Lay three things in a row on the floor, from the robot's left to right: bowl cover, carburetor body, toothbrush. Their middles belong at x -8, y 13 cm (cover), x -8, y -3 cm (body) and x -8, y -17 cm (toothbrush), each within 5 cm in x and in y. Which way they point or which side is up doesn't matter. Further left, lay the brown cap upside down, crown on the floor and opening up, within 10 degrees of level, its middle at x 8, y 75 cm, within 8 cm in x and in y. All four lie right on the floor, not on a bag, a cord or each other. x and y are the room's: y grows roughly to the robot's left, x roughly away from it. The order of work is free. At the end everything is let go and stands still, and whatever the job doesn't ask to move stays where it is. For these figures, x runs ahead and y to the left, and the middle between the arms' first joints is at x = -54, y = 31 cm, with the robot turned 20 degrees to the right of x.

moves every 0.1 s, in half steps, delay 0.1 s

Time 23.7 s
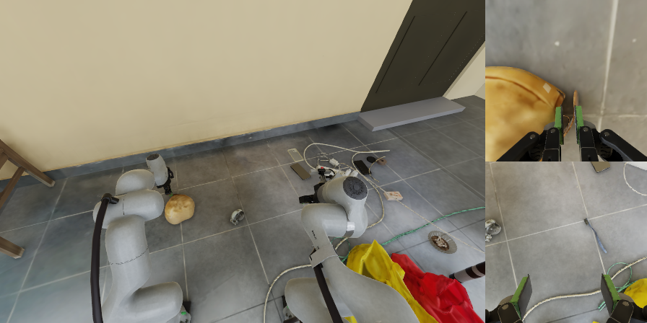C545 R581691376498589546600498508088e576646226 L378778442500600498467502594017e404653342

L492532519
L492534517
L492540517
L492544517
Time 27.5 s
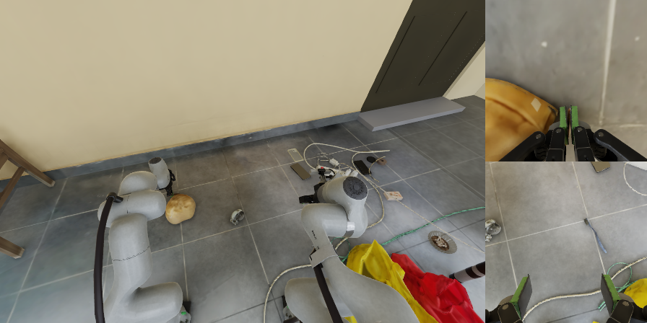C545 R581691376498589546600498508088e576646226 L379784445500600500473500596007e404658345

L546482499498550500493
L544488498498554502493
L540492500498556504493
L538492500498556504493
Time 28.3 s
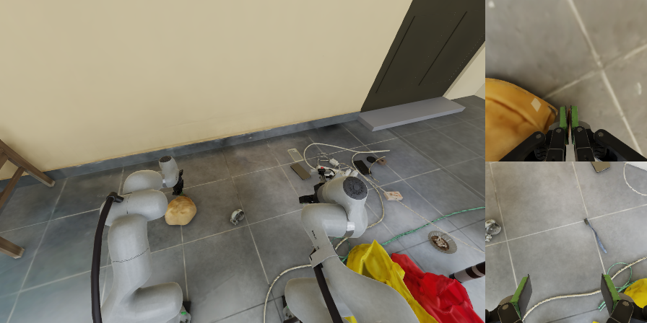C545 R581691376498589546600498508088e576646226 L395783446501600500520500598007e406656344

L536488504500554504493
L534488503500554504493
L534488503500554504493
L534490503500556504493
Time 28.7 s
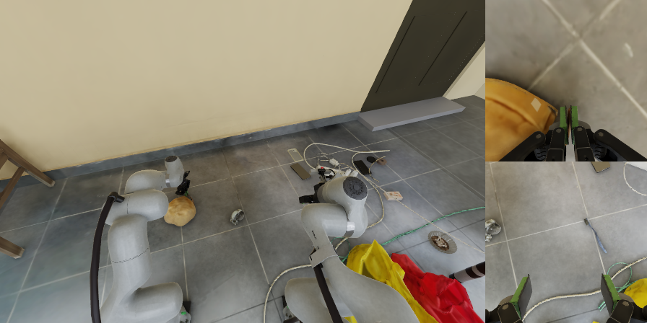C545 R581691376498589546600498508088e576646226 L404783446501600500545499589007e407655344

L532490503500554504493
L526490503500550504493
L518490504500540504493
L508496503500532504493
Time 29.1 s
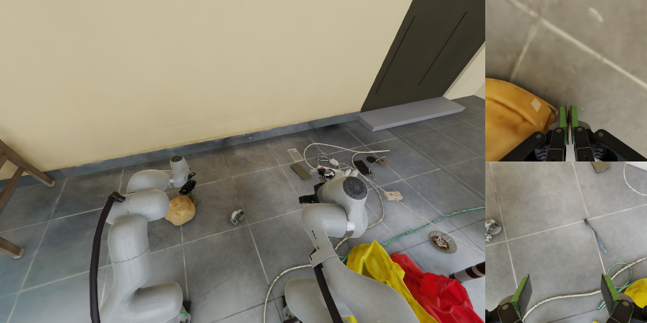C545 R581691376498589546600498508088e576646226 L411783446501600500566499576007e408655344

L500500504500524504493
L496504504500522504493
L495508506500520504493
L497510508500520504493
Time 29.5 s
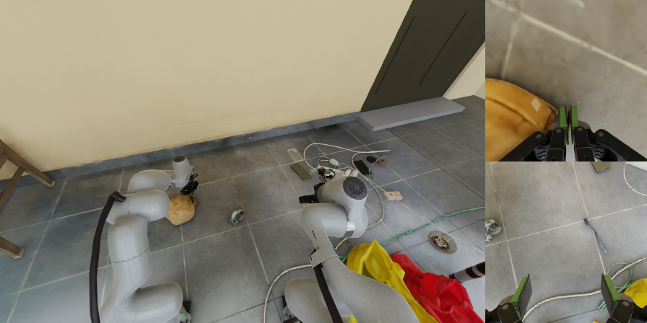C545 R581691376498589546600498508088e576646226 L414784446501600500574499567007e409655344

L499514510500518502493
L497512514500514502493
L492510515502510502493
L488508517502508502514
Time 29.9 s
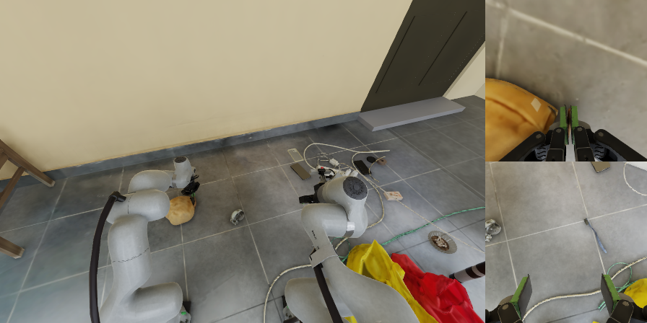C545 R581691376498589546600498508088e576646226 L415784445501600499577500563007e409655344

L488506517502506502511
L488504517502506502511
L488504517502506502500
L488504517
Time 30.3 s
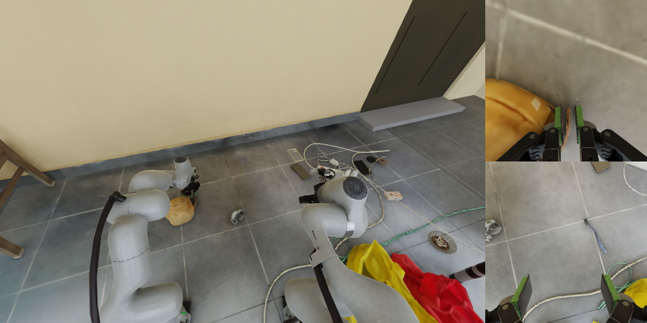C545 R581691376498589546600498508088e576646226 L415785445500600499579501562018e408656345

L490504517
L492504515
L495504510
L499504506
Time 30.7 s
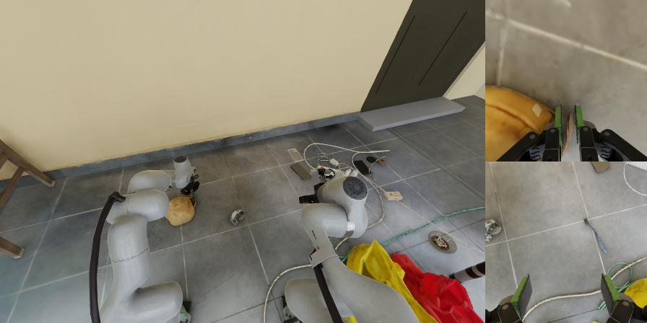C545 R581691376498589546600498508088e576646226 L414785447500600500579500561018e407657345

hold
L504498498
L502496496
L501496494
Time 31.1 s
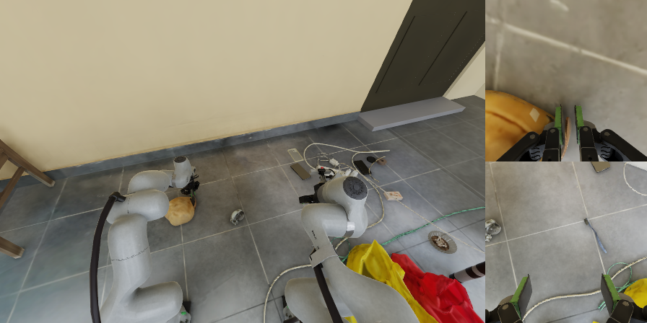C545 R581691376498589546600498508088e576646226 L414786448501600501579499561018e407658346

L499496494
L498496496
L498496496
L498496496
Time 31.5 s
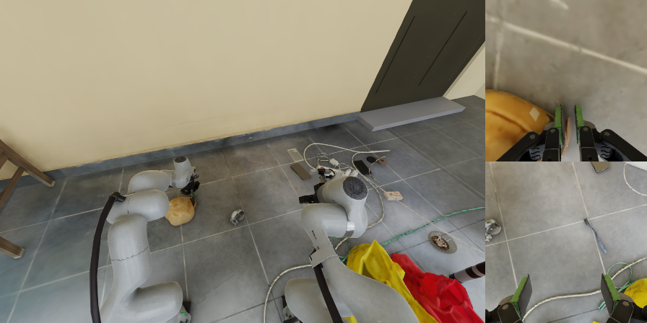C545 R581691376498589546600498508088e576646226 L414786447501600500579500561018e407658346

L498496498
L498496498
L498496498
L498496498
L498496498
L498496498
L498496498
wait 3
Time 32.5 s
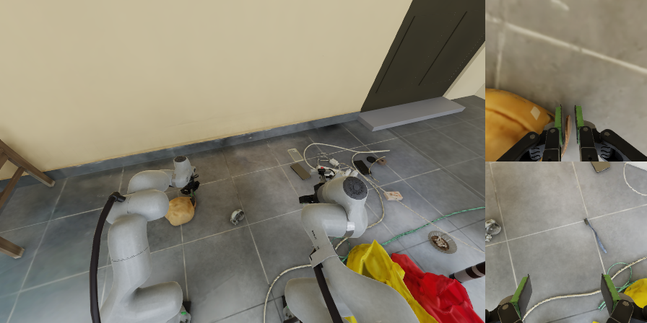C545 R581691376498589546600498508088e576646226 L414785447500600500579500561018e407658346

hold
L502502496
L502502496
L502502496
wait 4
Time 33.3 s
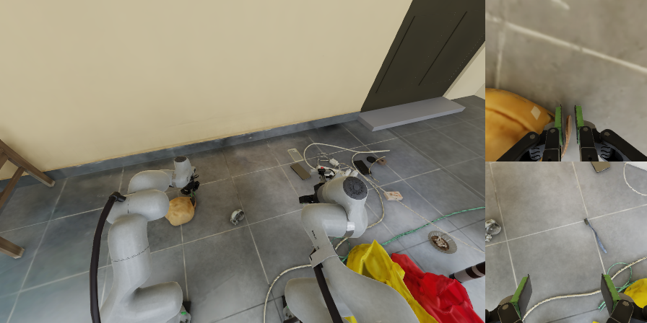C545 R581691376498589546600498508088e576646226 L414785447500600500579500561018e407657345

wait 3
L500458502
L500418502
L505388492495504512540
L512374481490510523540
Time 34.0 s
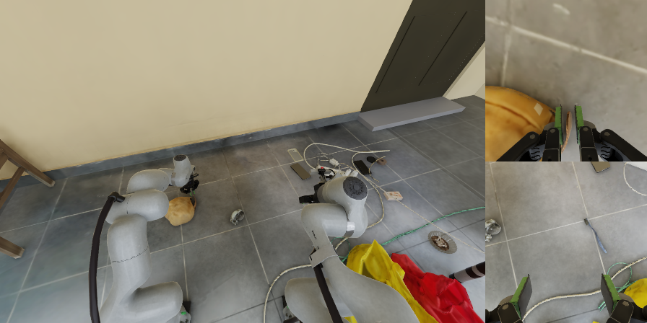C545 R581691376498589546600498508088e576646226 L413778447498600500580501561019e409654343

L521394472485514535540
L525422472482516542537
L525454474482518544523
L520474480481518546510
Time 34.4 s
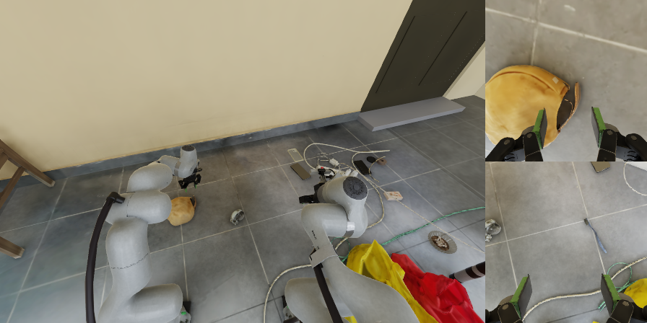C545 R581691376498589546600498508088e576646226 L416762441478597492583523552070e416647339

L515486487481518546500
L513488491481518546500
L515488495482518544500
L516492500482518544500
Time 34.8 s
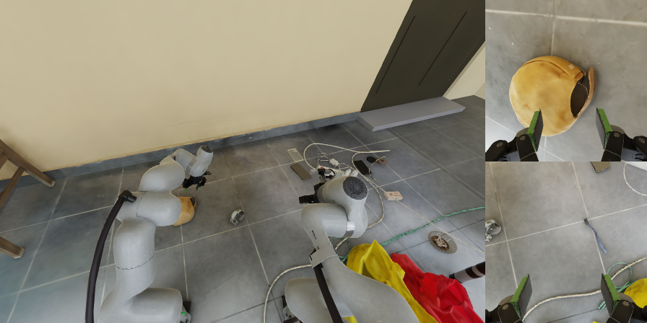C545 R581691376498589546600498508088e576646226 L418757436454588487579547539070e425647339

L516496502481518546500
L518498502481518546500
L520500502481518546500
L522500502481518546500
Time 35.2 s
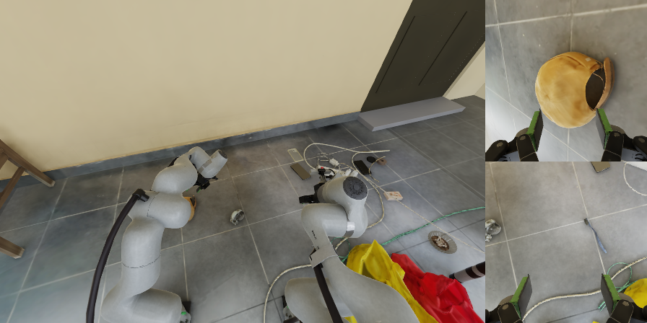C545 R581691376498589546600498508088e576646226 L420754432435575485570566527070e433649340

L522500500481518546500
L522498500481518546500
L522498498481518546500
L522498498479518546500
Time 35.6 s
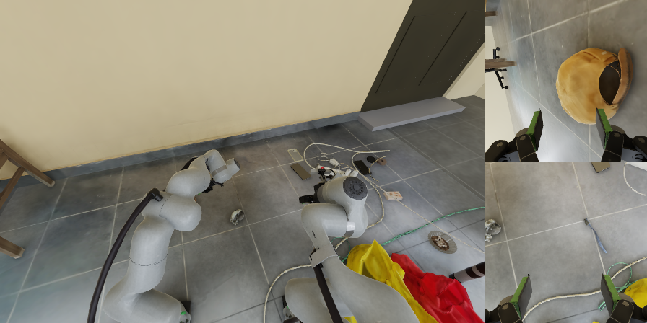C545 R581691376498589546600498508088e576646226 L423750428416552488551585512070e442654341

L518504506485512533500
L513512513488508519500
L506516519491502507500
L498514520494500503500
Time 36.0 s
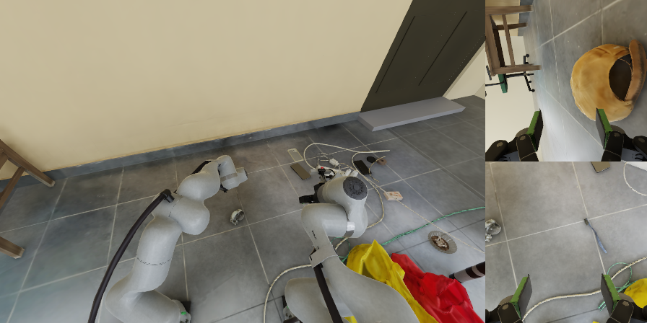C545 R581691376498589546600498508088e576646226 L425749426409540490539592506070e447657341

L498512520494500501500
L502514518494500501500
L504516517
L507514515
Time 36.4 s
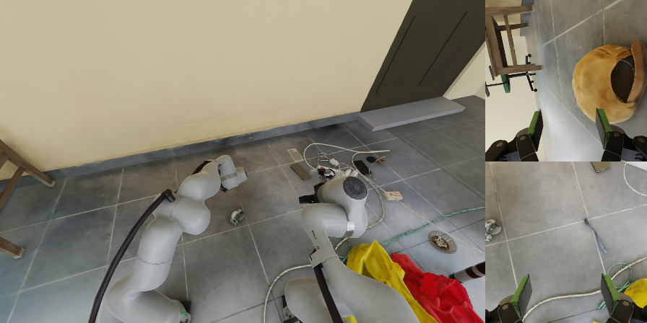C545 R581691376498589546600498508088e576646226 L424749427408539489538592505070e448659342

L505508513
L505500509
L504494502
L504492500
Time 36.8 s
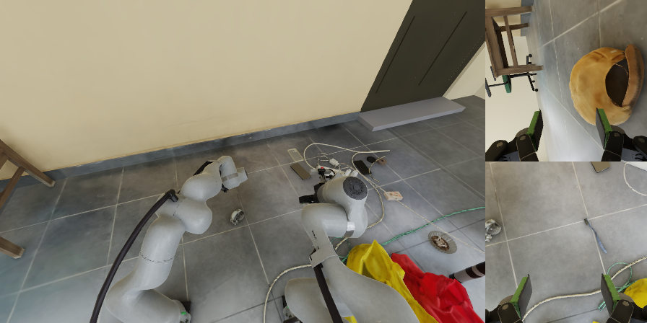C545 R581691376498589546600498508088e576646226 L425751429408538489538592504070e448662344

L502494496
L500496496
L499498494
L497498494
